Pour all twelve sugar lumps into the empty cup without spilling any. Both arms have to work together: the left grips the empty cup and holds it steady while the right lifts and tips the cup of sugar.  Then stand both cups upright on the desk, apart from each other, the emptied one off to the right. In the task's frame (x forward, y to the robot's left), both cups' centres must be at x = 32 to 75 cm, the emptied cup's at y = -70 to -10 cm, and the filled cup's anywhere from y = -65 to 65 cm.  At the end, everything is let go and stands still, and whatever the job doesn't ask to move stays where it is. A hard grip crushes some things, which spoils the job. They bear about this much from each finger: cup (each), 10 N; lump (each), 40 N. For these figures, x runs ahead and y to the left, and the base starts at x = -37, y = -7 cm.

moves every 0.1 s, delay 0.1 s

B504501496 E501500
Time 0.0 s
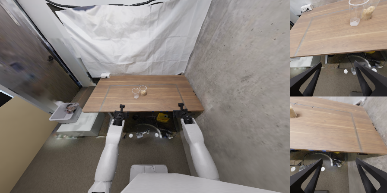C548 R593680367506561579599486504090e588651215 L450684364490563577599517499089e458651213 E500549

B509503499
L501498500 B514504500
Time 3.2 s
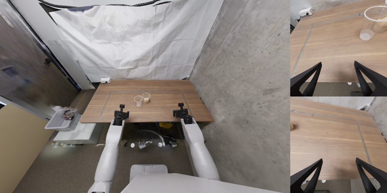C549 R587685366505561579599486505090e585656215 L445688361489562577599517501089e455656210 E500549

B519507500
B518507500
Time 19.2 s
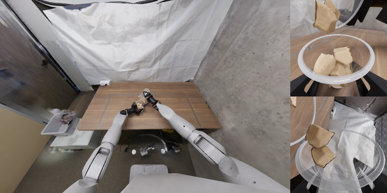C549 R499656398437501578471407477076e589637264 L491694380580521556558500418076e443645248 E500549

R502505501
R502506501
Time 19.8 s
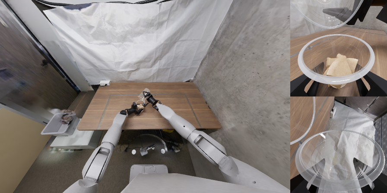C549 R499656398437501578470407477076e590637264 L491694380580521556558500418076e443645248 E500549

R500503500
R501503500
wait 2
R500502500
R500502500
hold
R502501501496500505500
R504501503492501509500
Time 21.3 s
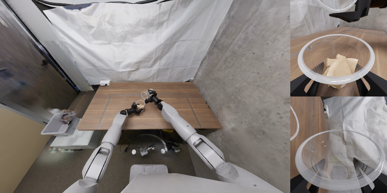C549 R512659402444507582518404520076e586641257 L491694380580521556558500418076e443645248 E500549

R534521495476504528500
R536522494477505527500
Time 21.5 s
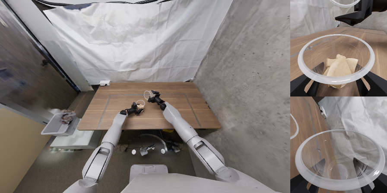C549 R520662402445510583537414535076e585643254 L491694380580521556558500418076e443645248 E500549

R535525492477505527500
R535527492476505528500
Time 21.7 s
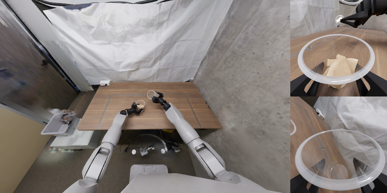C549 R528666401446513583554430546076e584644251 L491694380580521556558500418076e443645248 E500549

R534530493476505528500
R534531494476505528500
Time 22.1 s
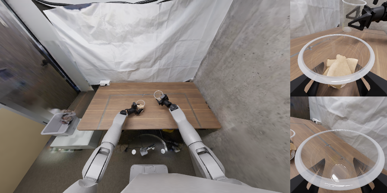C549 R543675399445518581577475558076e581646248 L491694380580521556558500418076e443645248 E500549

R521536494483503518500
R515535495491502509500
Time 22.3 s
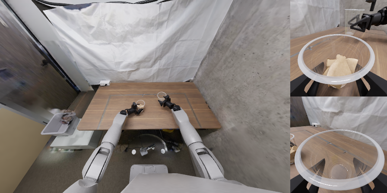C549 R550684398444522580582497557076e580646248 L491694380580521556558500418076e443645248 E500549

R511530497497501504500
R507526498
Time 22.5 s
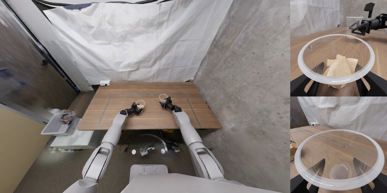C549 R552691396444523580582499557076e580646249 L491694380580521556558500418076e443645248 E500549

R502517501
R500510502
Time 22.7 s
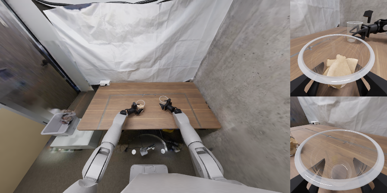C549 R553694396444523580582500557076e580645249 L491694380580521556558500418076e443645248 E500549

R499505502
R498503502
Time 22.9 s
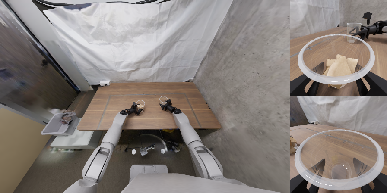C549 R552694396444522580582500557076e580645250 L491694380580521556558500418076e443645248 E500549

R499503500
R499502500
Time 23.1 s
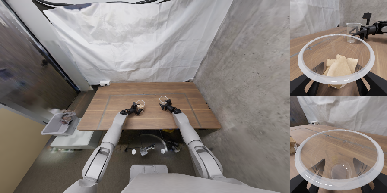C549 R552694397444522580582500557076e580645251 L491694380580521556558500418076e443645248 E500549

R499503499
R499502500
R499502500
R499503500
R499502500
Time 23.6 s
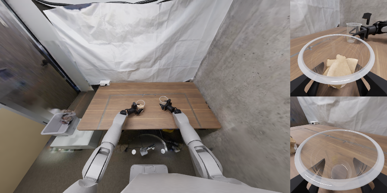C549 R552694397444521580582500557076e580645251 L491694380580521556558500418076e443645248 E500549

R499502499
hold
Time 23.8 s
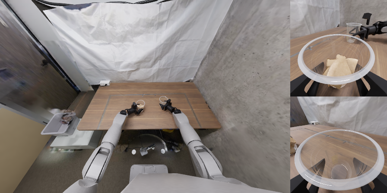C549 R552694397444521580582500557076e579645251 L491694380580521556558500418076e443645248 E500549

hold
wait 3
R500502500500500500515 L500501500500500500514
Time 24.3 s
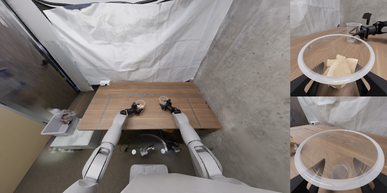C549 R552694397444521580582500557076e579645251 L491694380580521556558500418076e443645248 E500549

R501501500500500500515 L500501500500500500514
R501502500499500500510 L500501500500500500509
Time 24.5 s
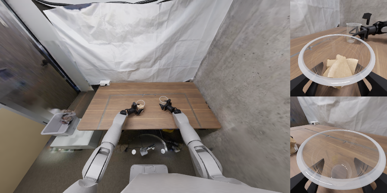C549 R552694397444521580582500557089e579645251 L491693380580521556558500418088e443645248 E500549

R501502499 L499502500
R506501495 L493502496
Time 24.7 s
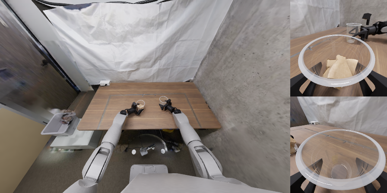C549 R552694397444522580582500557090e579645251 L491693380580521556558500418089e443645248 E500549

R511501490 L488502493
R518502479 L478502485
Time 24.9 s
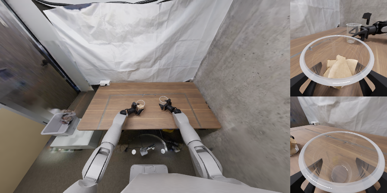C549 R552692396443520580581500558090e580645249 L491692380580520556557500418089e442645246 E500549

R526505470 L469503479
R528503466 L464501476
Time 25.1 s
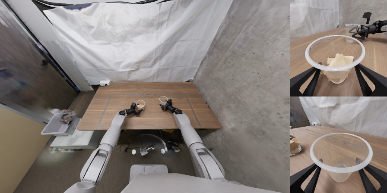C549 R556692391443520580581500558090e583647244 L486692376580520556557501418089e439646243 E500549

R524500467 L466498477
R517496474 L476495481
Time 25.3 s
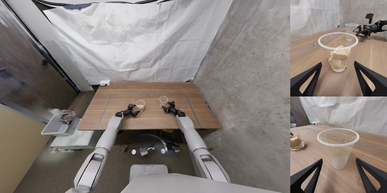C549 R561691385444521580582500558090e586649237 L479691372580521556557501418089e435646238 E500549

R512494481 L483493486
R507497490 L492497492
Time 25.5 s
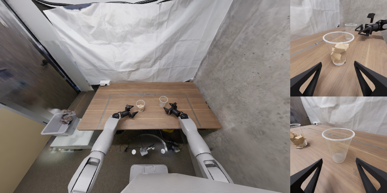C549 R563690381444522580582500558090e588649233 L474690369580521556558501418089e432646235 E500549

R503499496 L497500497
R501502499
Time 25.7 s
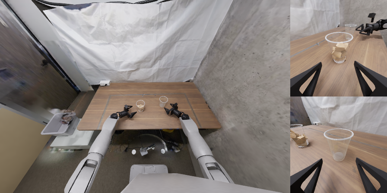C549 R564689380444522580582500558090e589650232 L473689369580521557558502418089e430646234 E500549

L501502500
L501502499
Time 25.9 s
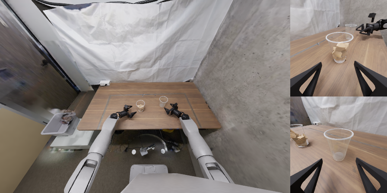C549 R564689380444522580582500558090e589650232 L473689369580521557558502418089e430646234 E500549

L501501499
L501501500
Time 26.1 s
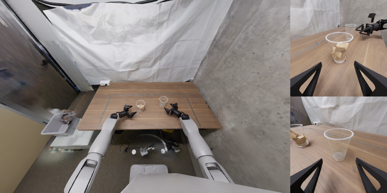C549 R564689380444522580582500558090e589650232 L473689369580521557558501418089e430646234 E500549

L501502500
hold
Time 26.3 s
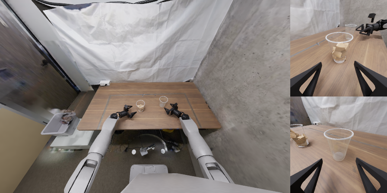C549 R564690380444522580582500558090e589650232 L473689369580521557558501418089e430646234 E500549

hold
hold
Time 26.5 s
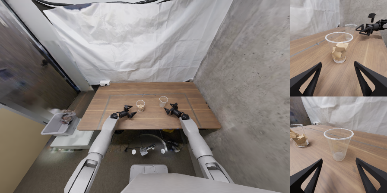C549 R564690380444522580582500558090e589650232 L473689369580521557558501418089e430646234 E500549

hold
hold
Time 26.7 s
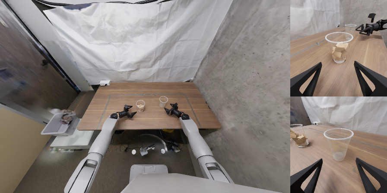C549 R564690380444522580582500558090e589650232 L473689369580521557558501418089e430646234 E500549

hold
hold
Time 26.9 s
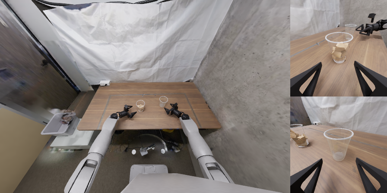C549 R564690380444522580582500558090e589650232 L473689369580521557558501418089e430646234 E500549

done
